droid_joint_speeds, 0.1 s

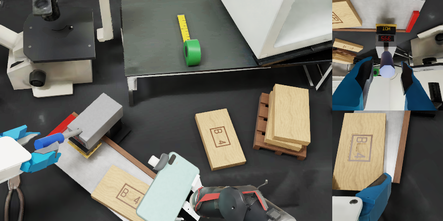R joints 31 76 -37 35 29 85, 246 -50 50, 34 46 -82, 80 -60 -1, 94. L joints 17 75 -67 -42 65 27, 376 166 205, 54 -52 -67, 69 72 0, 40. Camera 3 5 918, 50 -12 -85, -15 -99 6

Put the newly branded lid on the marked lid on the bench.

[-0.54, -0.27, -0.25, -0.40, 0.47, 0.51, 0.41, 0.00, 0.00, 0.00, 0.00, 0.00, 0.00, 0.67]
